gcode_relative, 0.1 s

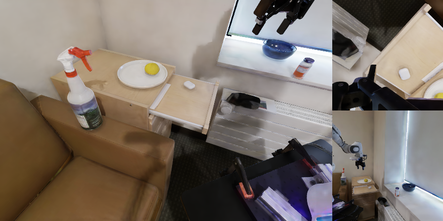R 418 -31 349, 15 4 -99, 4 100 4, 89. Camera 57 420 501, 66 -28 -70, -34 -94 5

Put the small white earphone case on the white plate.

G91 G1 X20.2 Y4.1 Z-20.6 A0.0 B-0.9 C1.9 S89.4
